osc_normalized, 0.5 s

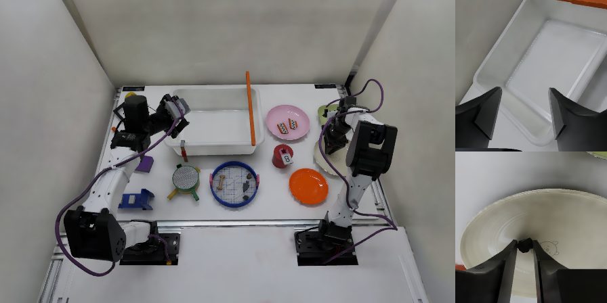R 374 -400 24, 17 4 -98, 12 -99 -2, 19. L 362 183 276, 68 -67 -31, -73 -55 -41, 57. Camera -201 36 959, 52 0 -85, -1 -100 0

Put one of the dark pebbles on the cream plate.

[-0.004, -0.005, -0.004, 0.004, 0.002, 0.001, 1.00, 0.000, 0.000, 0.000, 0.000, 0.000, 0.000, -0.31]
